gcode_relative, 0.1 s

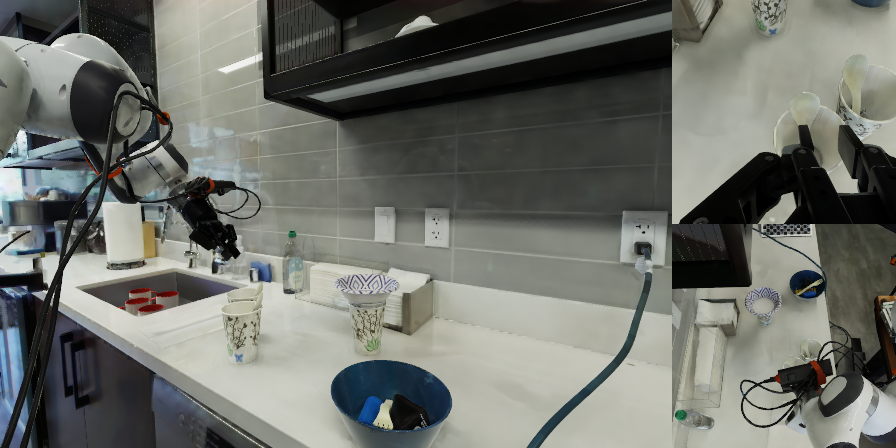R 535 309 211, 23 -69 -68, -95 -32 0, 27. Camera 113 -433 359, 74 67 -9, 67 -74 -1

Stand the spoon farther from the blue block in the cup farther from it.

M2
